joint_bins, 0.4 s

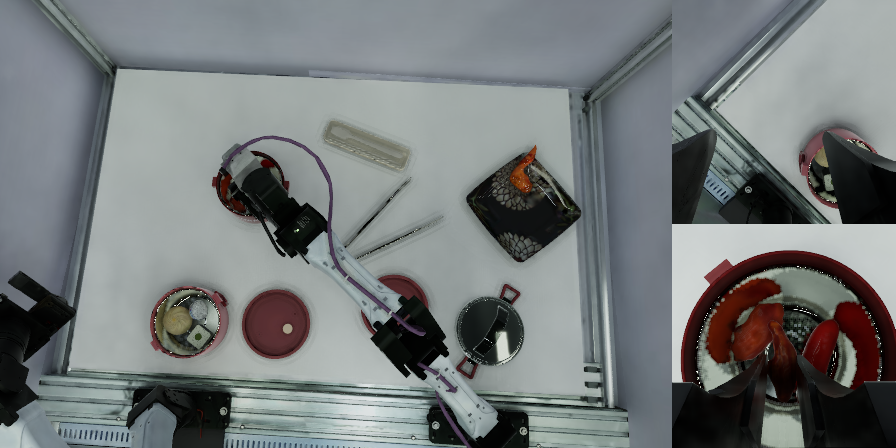R joints 47 150 133 -19 -2 -1, 457 194 82, 53 62 -58, 76 -65 -1, 25. L joints 46 61 72 -62 0 0, 170 488 256, 44 46 -77, 72 -69 0, 90. Camera 197 -1 1009, 21 1 -98, 6 -100 0

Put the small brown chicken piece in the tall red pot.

128 134 135 123 127 127 0 128 128 128 128 128 128 255
